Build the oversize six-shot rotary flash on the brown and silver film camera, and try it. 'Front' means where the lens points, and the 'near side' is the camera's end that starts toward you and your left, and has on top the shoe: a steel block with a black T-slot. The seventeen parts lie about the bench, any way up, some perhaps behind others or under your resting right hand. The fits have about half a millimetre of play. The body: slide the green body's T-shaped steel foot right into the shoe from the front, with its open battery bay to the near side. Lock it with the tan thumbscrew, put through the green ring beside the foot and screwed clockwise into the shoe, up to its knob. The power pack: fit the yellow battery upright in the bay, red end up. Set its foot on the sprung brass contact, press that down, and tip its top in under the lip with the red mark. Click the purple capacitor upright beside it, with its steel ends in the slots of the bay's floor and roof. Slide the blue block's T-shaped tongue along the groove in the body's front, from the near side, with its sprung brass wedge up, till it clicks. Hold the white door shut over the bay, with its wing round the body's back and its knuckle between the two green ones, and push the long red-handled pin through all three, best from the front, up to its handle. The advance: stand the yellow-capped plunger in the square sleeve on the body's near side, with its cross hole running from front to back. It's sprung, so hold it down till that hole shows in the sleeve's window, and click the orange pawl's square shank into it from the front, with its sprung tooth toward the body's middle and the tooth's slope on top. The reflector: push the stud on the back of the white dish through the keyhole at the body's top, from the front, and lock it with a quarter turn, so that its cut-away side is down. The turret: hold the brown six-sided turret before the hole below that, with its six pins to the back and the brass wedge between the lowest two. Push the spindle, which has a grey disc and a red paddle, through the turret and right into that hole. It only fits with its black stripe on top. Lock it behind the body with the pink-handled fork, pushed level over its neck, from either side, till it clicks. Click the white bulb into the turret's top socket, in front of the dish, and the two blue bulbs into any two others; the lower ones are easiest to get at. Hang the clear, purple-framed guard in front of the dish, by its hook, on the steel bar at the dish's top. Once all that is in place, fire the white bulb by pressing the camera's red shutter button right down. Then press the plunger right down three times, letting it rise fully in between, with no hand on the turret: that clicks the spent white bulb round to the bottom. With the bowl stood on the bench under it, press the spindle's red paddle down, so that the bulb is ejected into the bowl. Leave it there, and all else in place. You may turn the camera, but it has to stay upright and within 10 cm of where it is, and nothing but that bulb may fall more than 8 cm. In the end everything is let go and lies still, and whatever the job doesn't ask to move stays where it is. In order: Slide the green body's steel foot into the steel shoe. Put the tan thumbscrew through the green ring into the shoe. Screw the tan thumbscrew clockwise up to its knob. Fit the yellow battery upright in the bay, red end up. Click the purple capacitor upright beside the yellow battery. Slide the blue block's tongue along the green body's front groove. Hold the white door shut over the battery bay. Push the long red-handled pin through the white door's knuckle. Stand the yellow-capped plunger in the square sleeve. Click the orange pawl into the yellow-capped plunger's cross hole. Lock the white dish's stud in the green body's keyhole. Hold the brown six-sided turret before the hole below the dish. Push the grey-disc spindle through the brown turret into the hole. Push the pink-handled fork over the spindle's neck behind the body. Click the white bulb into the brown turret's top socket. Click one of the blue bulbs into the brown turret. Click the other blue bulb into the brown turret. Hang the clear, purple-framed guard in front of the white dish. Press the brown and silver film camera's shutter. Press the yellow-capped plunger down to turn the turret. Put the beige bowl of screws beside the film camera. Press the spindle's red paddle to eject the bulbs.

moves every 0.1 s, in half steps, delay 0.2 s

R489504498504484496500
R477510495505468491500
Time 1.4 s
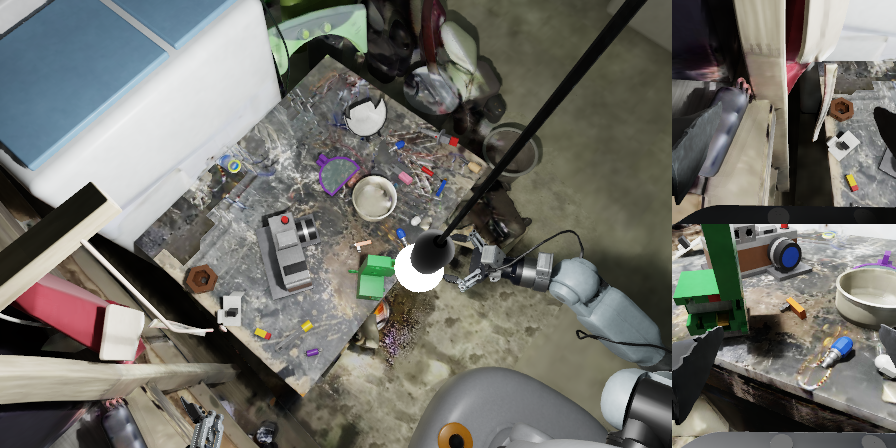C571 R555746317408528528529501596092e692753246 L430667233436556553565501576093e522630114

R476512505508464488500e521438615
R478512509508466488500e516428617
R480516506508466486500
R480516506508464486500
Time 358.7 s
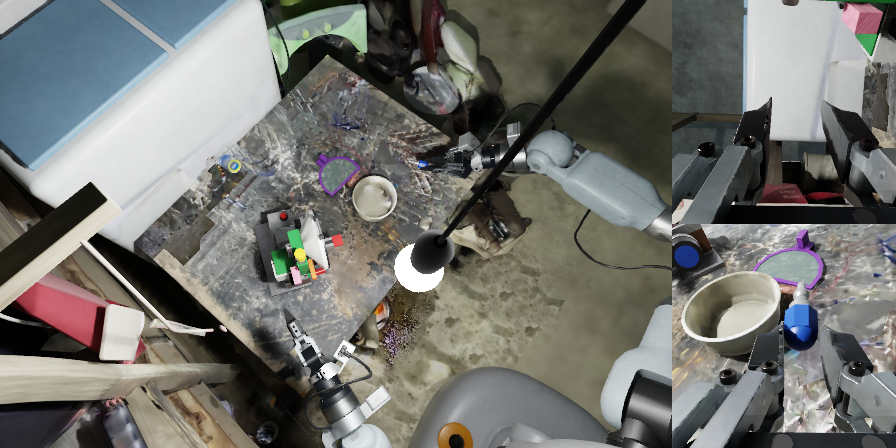C571 R551746375409540513523521595020e684706300 L470714279447500585502600501031e501645157

R488462420491510524490
R482460420491510524490
R485466425491510524490
R479466426492510526490
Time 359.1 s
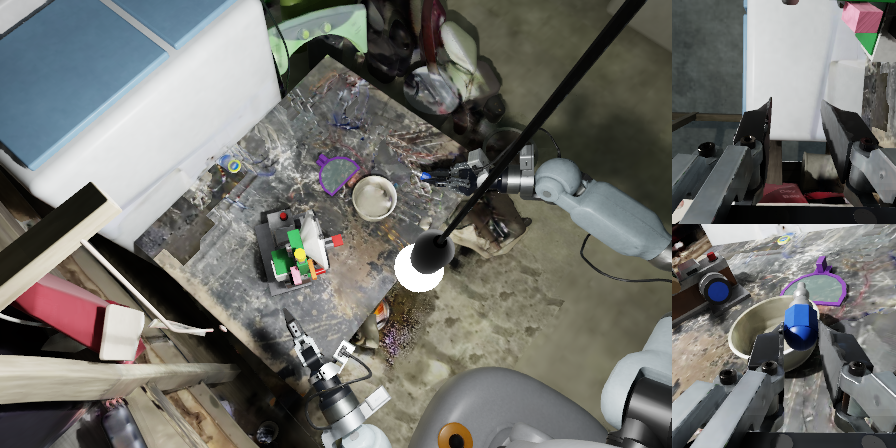C571 R551741363406529519528531591020e691718290 L470714279447500585502600501031e501645157

R474468426492510526490
R471474426492508523490
R468476429491510522490
R464478428489510523490
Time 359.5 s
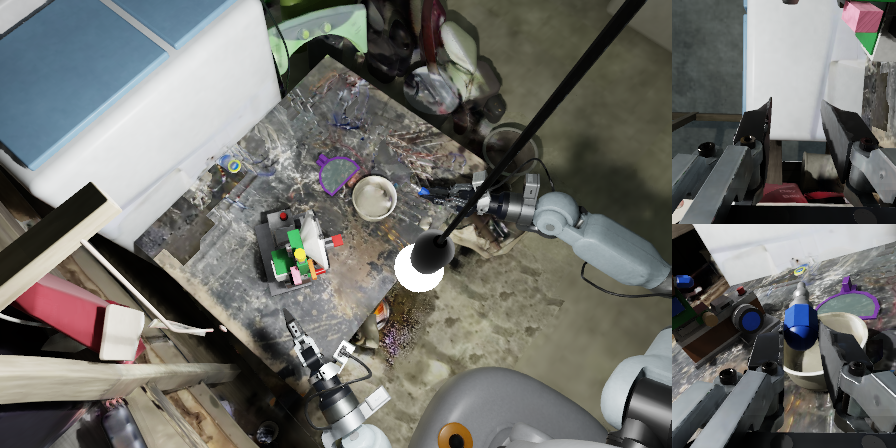C571 R546736349405513527530542586020e694729280 L470714279447500585502600501031e501645157

R462480426492508523490
R460484432492510523490 Le504496507
R454484435489510523490 Le504496507
R450486431489508523490
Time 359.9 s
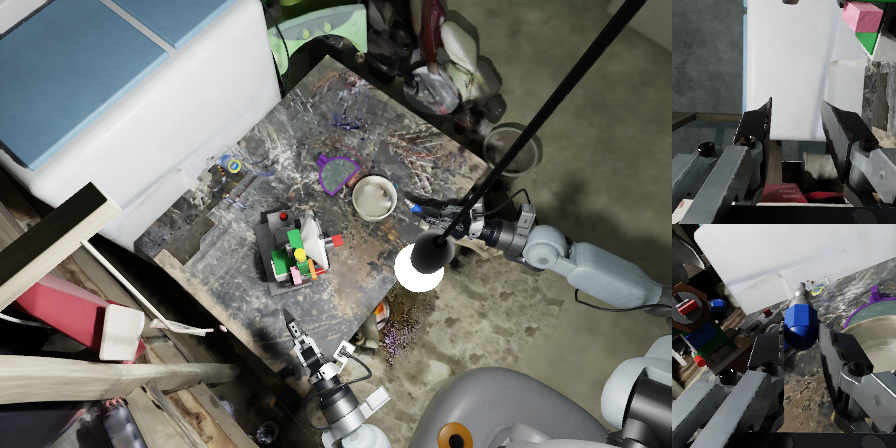C571 R541733339406502534531550581020e693736275 L469714279447501585502600501031e501645157

R448488435492510523490
R446492435491510522490
R443492435489508523490
R462490456493504516490
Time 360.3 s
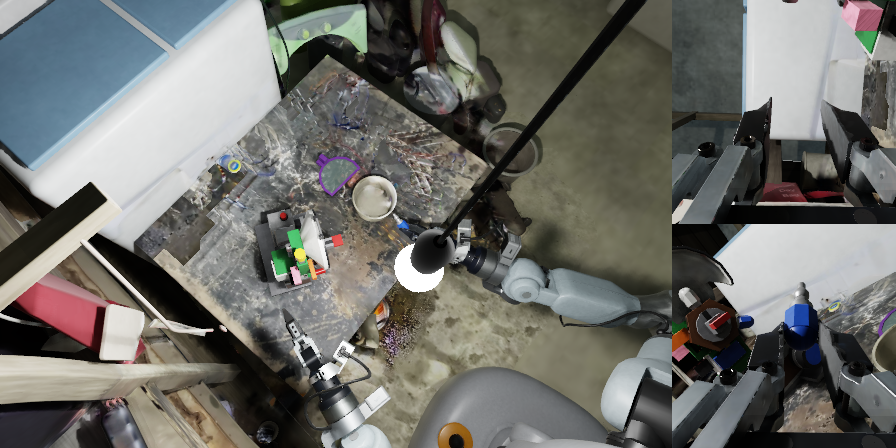C571 R530733326411489543529561574020e686746274 L469714279447501585502600501031e501644157

R459494462492506514490
R452492461494510519490
R439500445491508522490
R458502466492506514490
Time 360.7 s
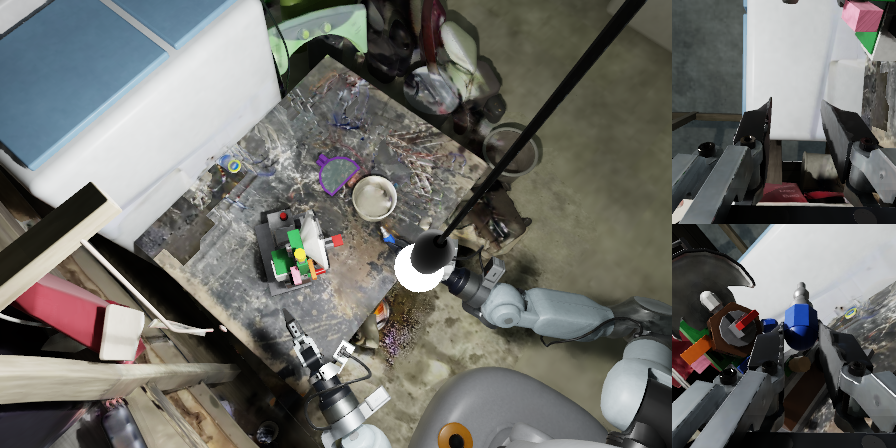C571 R522732319414482548526566570020e677756271 L469714279447500585502600501031e501644157

R454504470492506514490
R445502471493508516490
R434512460491508516490
R455506475493506513490
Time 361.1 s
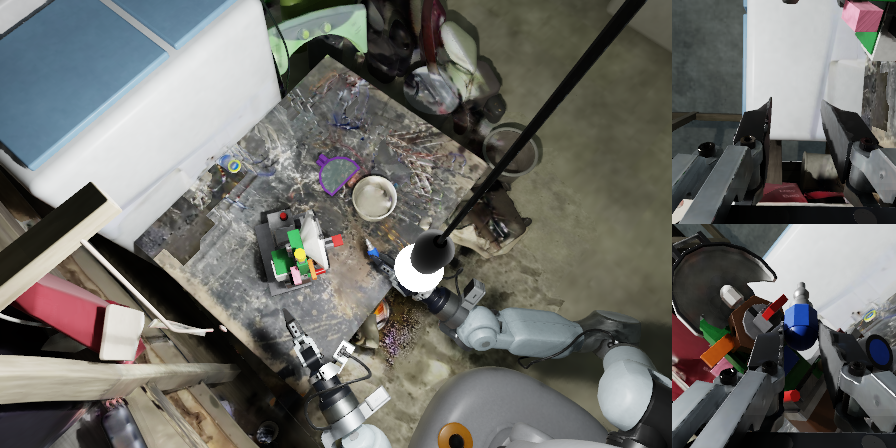C571 R511733311420475555522573565020e661769264 L469714279447500585502600501031e501644157

R452508475493506510490
R444508475493508513490
R447508472493504513490
R456508480496504510490
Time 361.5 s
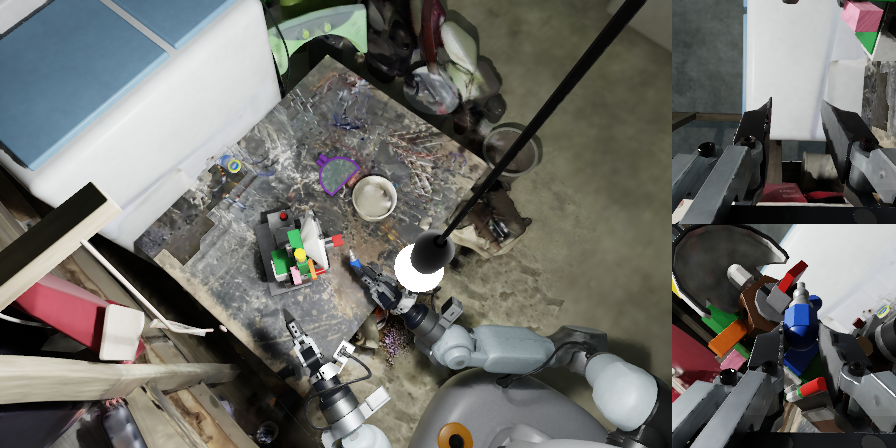C571 R502734306425471559519577561020e649776258 L469714279447500585502600501031e501644157

R461504483497506509490
R466504484497504506490
R471502490
R476498494
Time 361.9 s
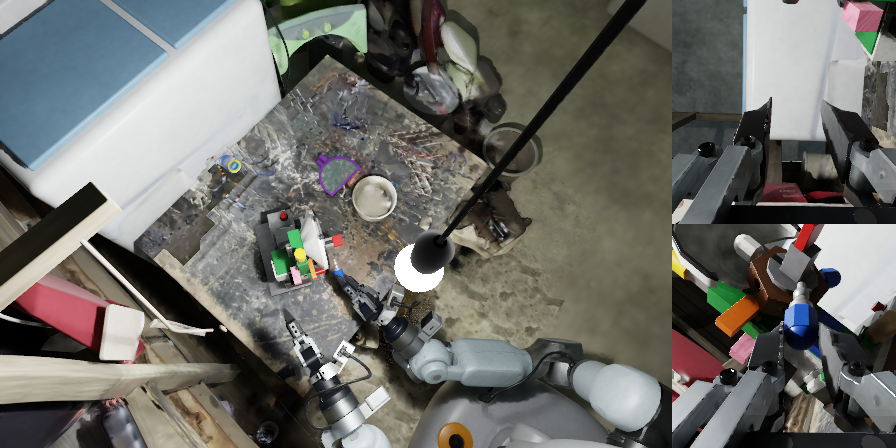C571 R495736302428468562516579559020e638779252 L469714279447500585502600501031e501644157

R477496492e476500511
R483496495e481498515
R483496495
R484496496
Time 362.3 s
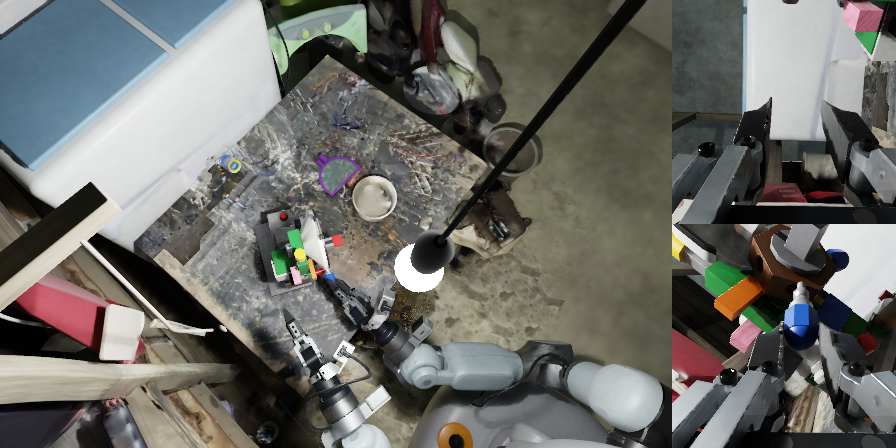C571 R490736301428469562516579559020e633780252 L469714279447500585502600501031e501644157

R486496495
R486496495
R491496497
R497496500e495498511
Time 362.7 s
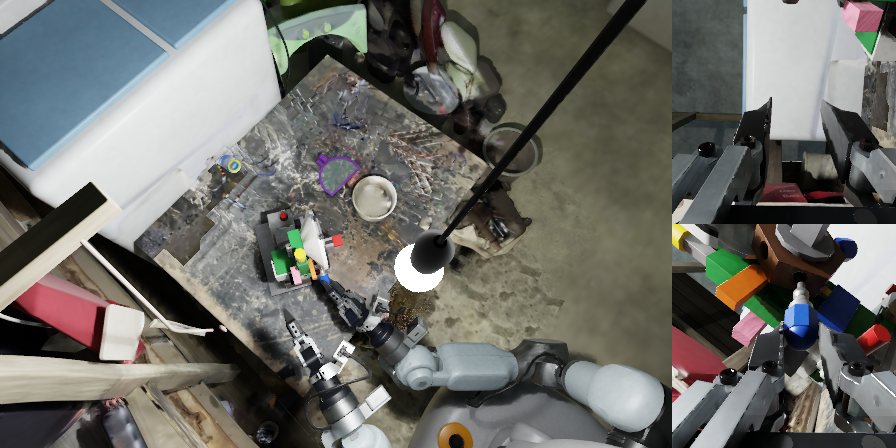C571 R487736300428469562516579559020e630780253 L469714279447500585502600501031e501644157

R499496501e498498511
R499494501
R500496500
R500496500
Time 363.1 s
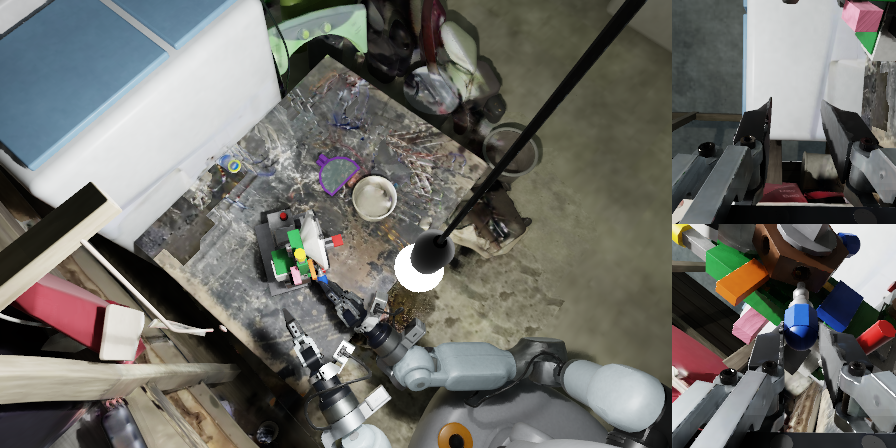C571 R487736300428468562516579559020e629780253 L469714279447500585502600501031e501644157

R500496500
R500494500
R500494500
R500496500
R500496500
R500496500
R500496500
R500496500
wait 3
R502496504499504501490
R502494510497508503490
R502496507
R500500506
R502502504
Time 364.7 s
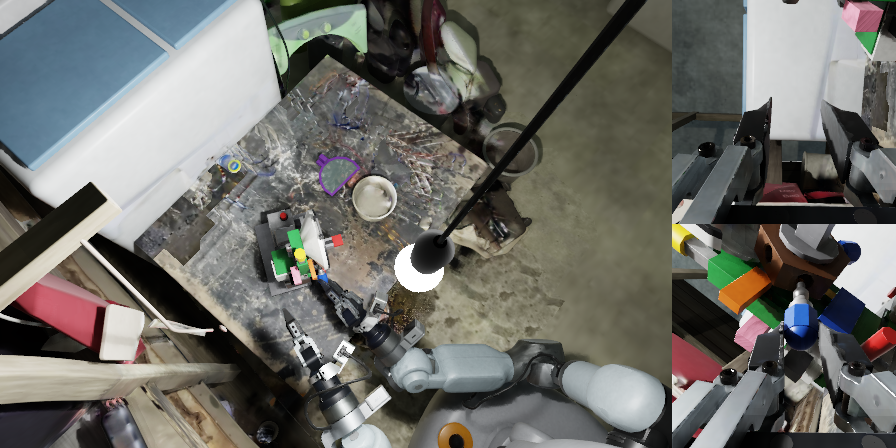C571 R487735301431468565517580557020e628780252 L469714279447500585502600501031e501644157

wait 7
R499498504
R499496507
R496494510
R496492510
R497494506e498496517
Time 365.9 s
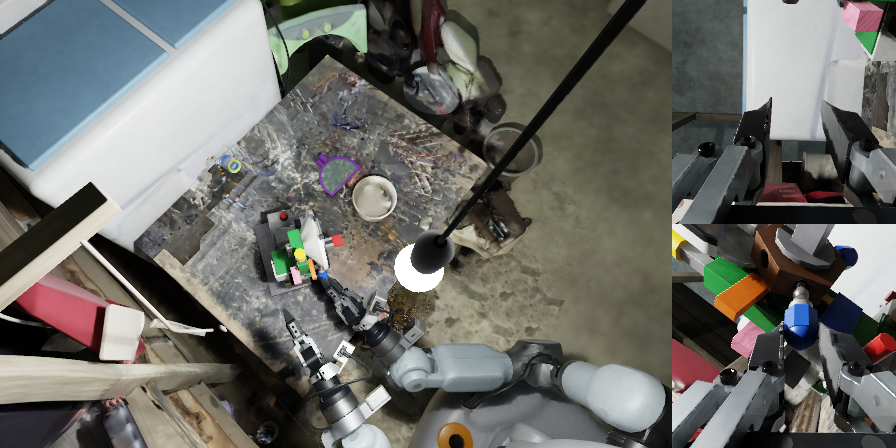C571 R487735302431468565517580557020e627780253 L469714279447500585502600501031e501644157

Re500496514
R497496497
R498498496
hold
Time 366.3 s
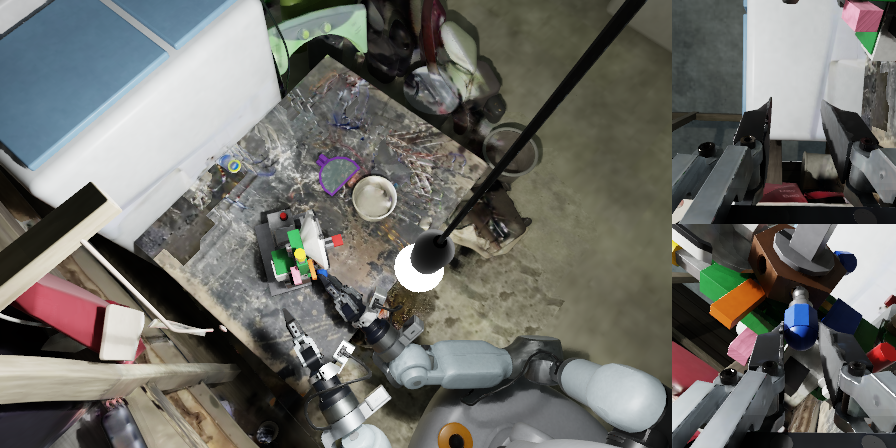C571 R487734303431468565517580557020e627779255 L469714279447500585502600501031e501644157

hold
R497496506
R496494510501498499490
R496490513
R498490514500498500490
R498490514
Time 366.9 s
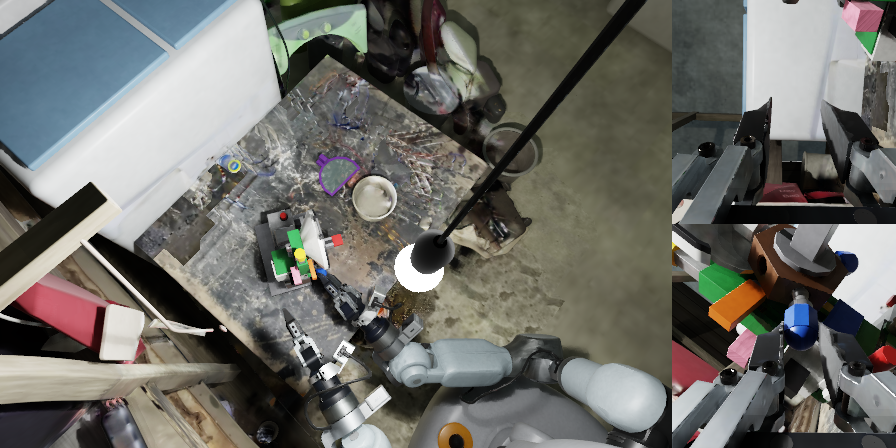C571 R486733305430468565517580558020e627779256 L469714279447500585502600501031e501644157

R499490516500498500490
R499492510
R500494506
R500496503
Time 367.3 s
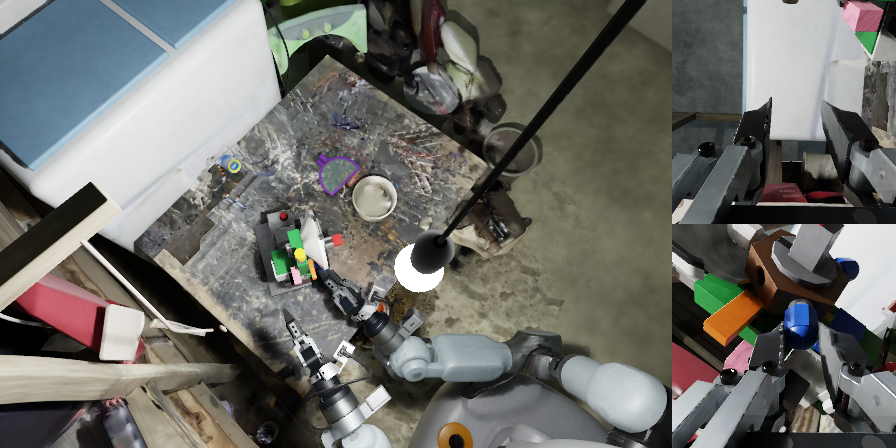C571 R486733307430469564516580558020e627778258 L469714279447500585502600501031e501644157

R500496503
R500496503
R500496503
R500496503
R500496503
R500496503
R500496503
R500496503
R500496503
R500496503
R500496503
R500496503500500500515
R500496503500500500515
R501496501500500500513
R500502494500498500505
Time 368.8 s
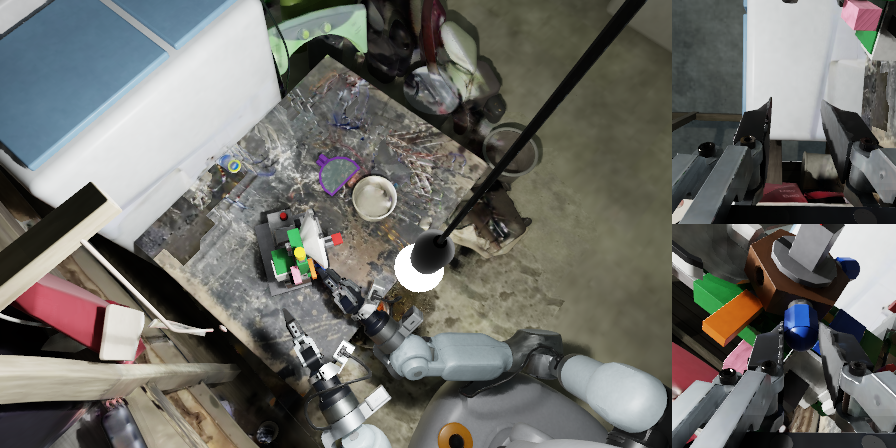C571 R486732308430469564517580557028e627778258 L469714279447500585502600501031e501644157

R500502494
R498504496
R498504496
R500504494
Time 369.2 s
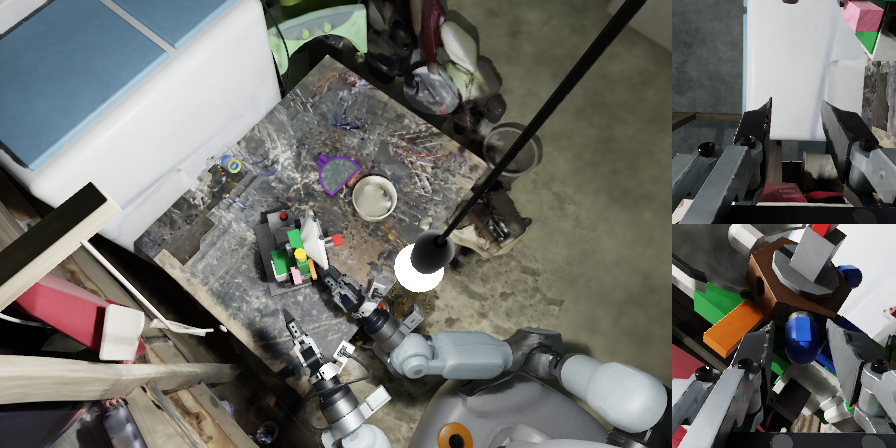C571 R486731308430469564516580558033e627778258 L469714279447500585502600501031e501644157

R500504494
R498504496
R498504496
R500504494
R500504494
R498504496
R498504496
R500504494
R500504494
R498504496
R498504496
R500504494
R500504494
R518514478
R536522462
R547524479500498489500
R551518507498494479500
R554500536501494473500
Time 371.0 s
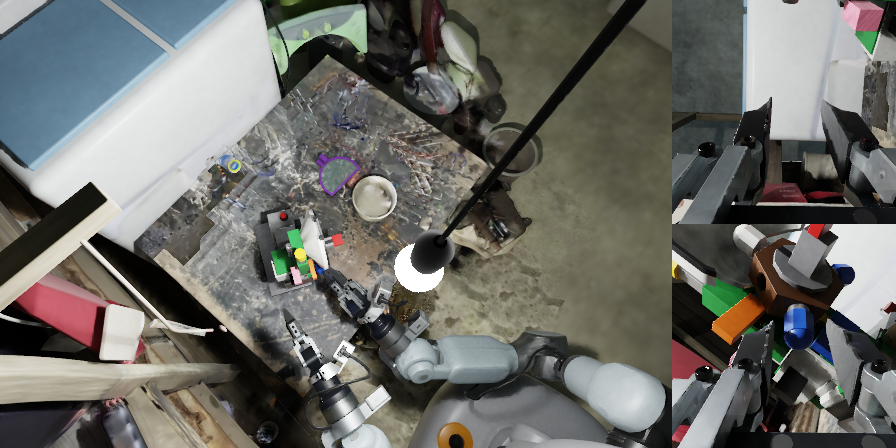C571 R491735304428471563519580557033e634777259 L469714279447500585502600501031e501644157

R551494548500494470500
R535490536502494480500
R530492539502494480500
R527508550499492469500
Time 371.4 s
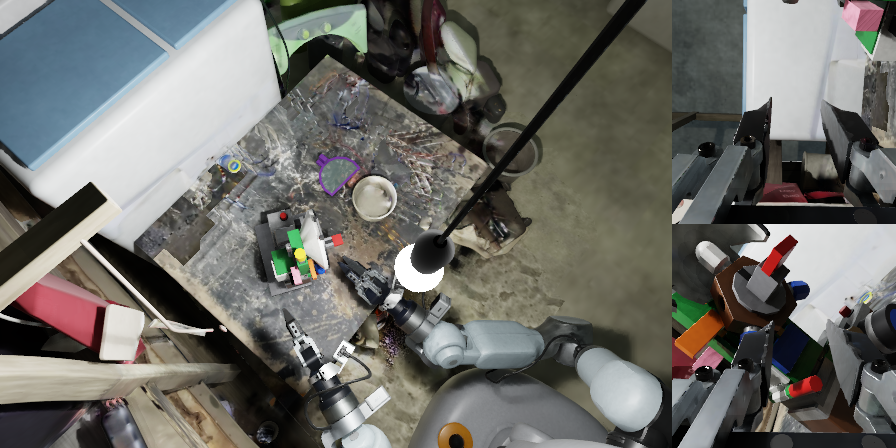C571 R501735313422485561531575558033e646773268 L469714279447500585502600501031e501644157

R525496543501496479500
R520492543502496480500
R517510552500492470500
R517496546504498481500
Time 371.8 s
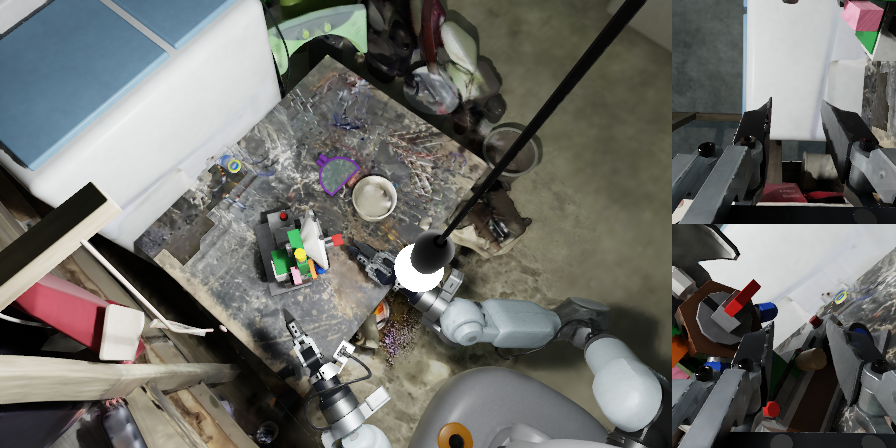C571 R504737321417501556541570559033e652766278 L469714279447500585502600501031e501644157

R511498546502498480500
R509516552499492469500
R512500552502496480500e507460545
R507506554502498480500
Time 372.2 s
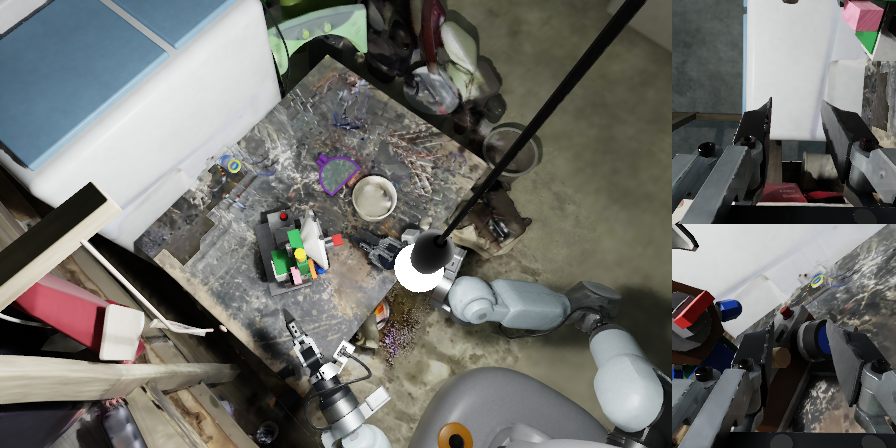C571 R507738332417517553551560561033e654759287 L469714279447500585502600501031e501644157

R502524557499494469500
R505510554502498477500
R500510555501498479500
R495528555499494469500
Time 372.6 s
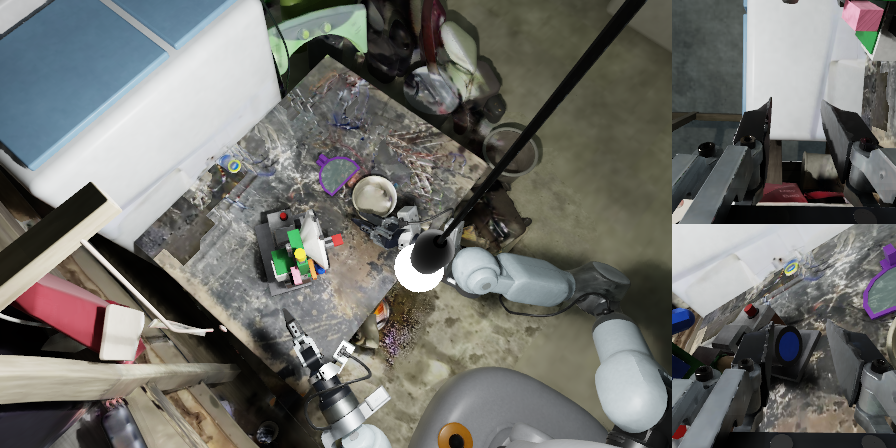C571 R508739343419528551558551563033e653751296 L469714279447500585502600501031e501644157

R499514554501498479500
R495518553501496479500e482450543
R488532557498492470500e472436553
R495520558501498476500
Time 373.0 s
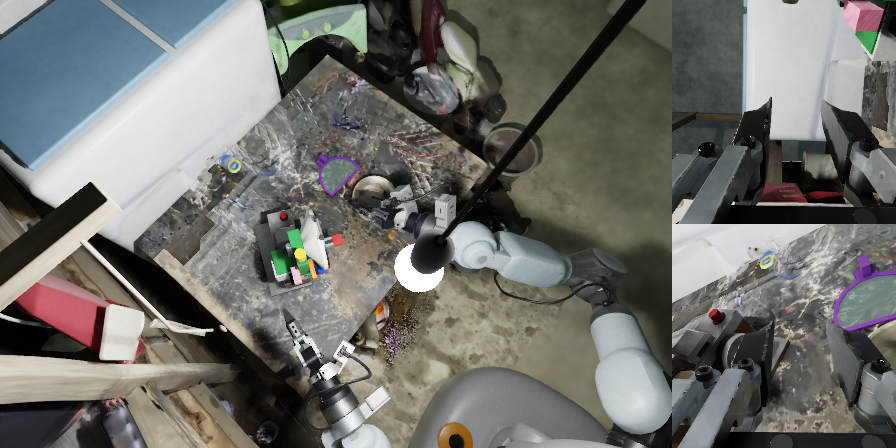C571 R507743350423543547563542566033e648744303 L469714279447500585502600501031e501644157

R491522557501498476500
R482536554499494472500e450452536
R485526554498498479500e463446534
R488526557501498476500
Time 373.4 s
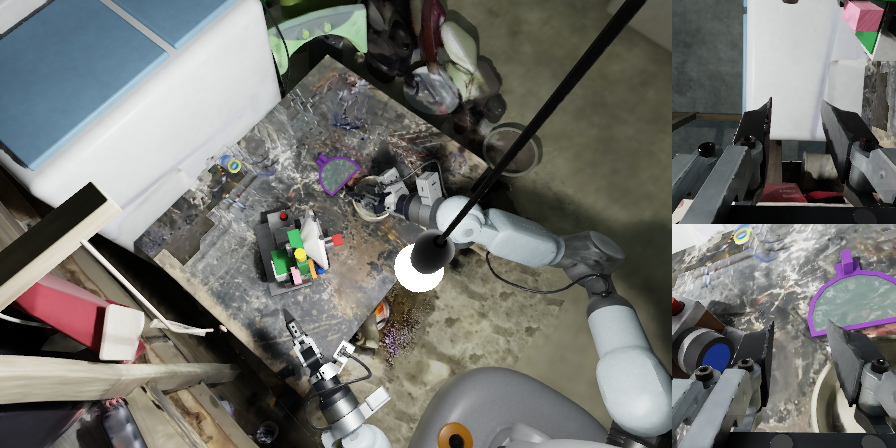C571 R504747363431557544567528568033e640733312 L469714279447500585502600501031e501644157

R479534557499494472500
R475532559498496473500e453386541
R489530564502498474500
R488528560502498477500
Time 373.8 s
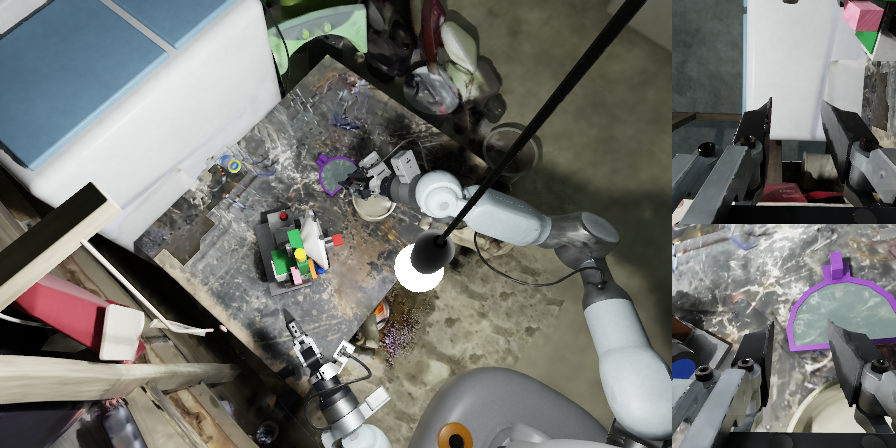C571 R499751371439568541568519571033e631719317 L469714279447500585502600501031e501644157

R486530553502498477500
R485526549502500480500
R489522541501500482500e439416498
R493518537501500484500e445428495
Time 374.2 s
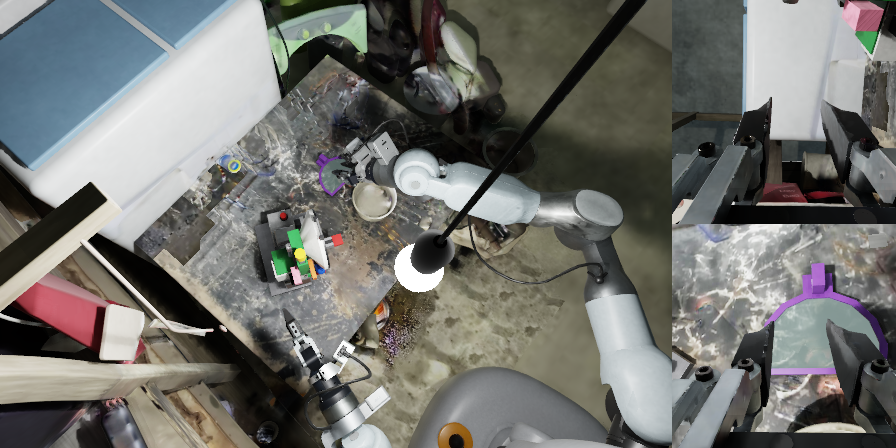C571 R495755380447575540568509573033e621700321 L469714279447500585502600501031e501644157

R500508530504500490500
R501510523503500494500
R496514516501500493500
R495514514501500493500
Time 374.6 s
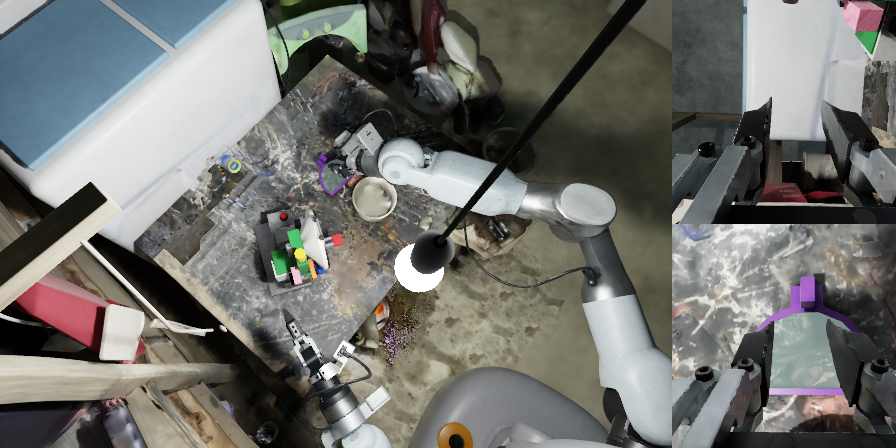C571 R494757385452578539568505573033e612690320 L469714279447500585502600501031e501644157

R496510516501500493500
R498512517500500494500e467472488
R496510519501500493500
R498508517503500494500
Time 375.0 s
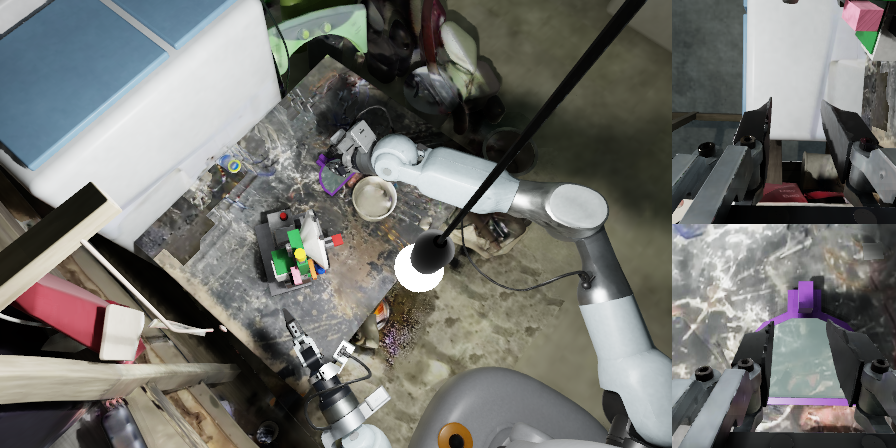C571 R492759387455580538567503574033e607686319 L469714279447500585502600501031e501644157

R502506513
R504506507
R504506504
R503506500
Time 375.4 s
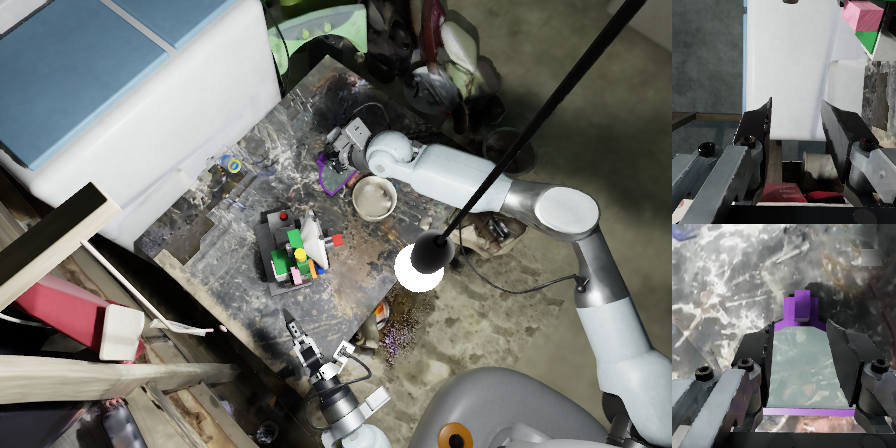C571 R491759389456581539568501574033e603683317 L469714279447500585502600501031e501644157

R503506500
R501504501
hold
R500504500
R503504500
R503504500
R503504500
R501504499
R501504499
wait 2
R493520510
R482538519501500501500
R481550526
R485550527503502500500
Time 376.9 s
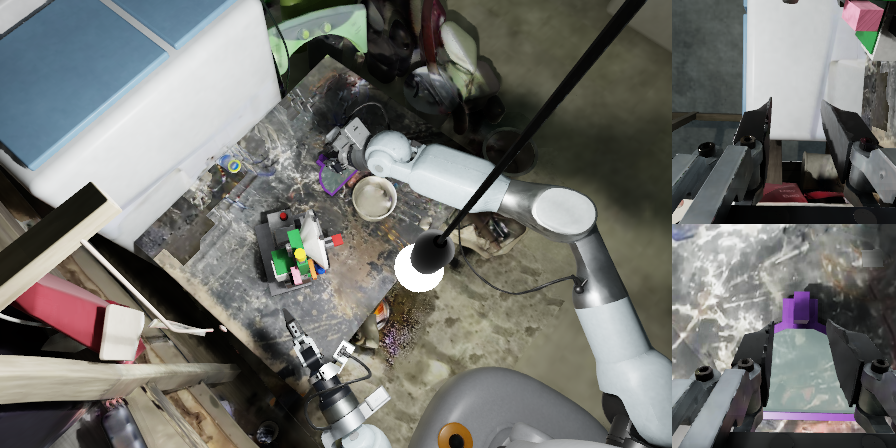C571 R489762390455580539567501574033e600685316 L469714279447500585502600501031e501644157

R491530522
R498518511e478496491
R497510509e481490491
R500502511
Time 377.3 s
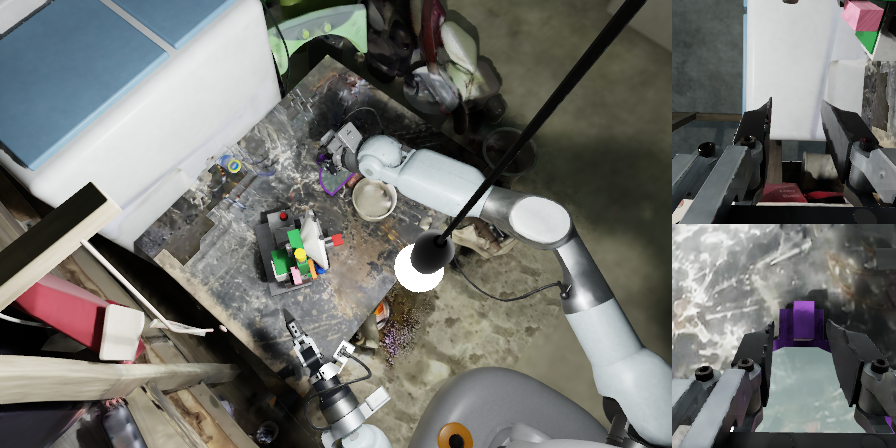C571 R486769393455580540568501574033e594688315 L469714279447500585502600501031e501644157

R500498508
R499498504501502501467
R499498501500500500467
R499500499500500500477
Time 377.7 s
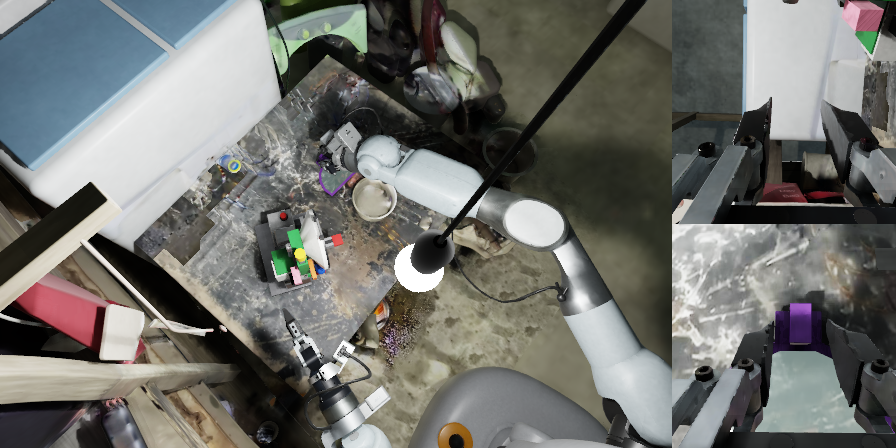C571 R487770394456580541568500573024e593688314 L469714279447500585502600501031e501644157

R500500500500500500490
R499500499500500500489
R499500499499500501489
hold
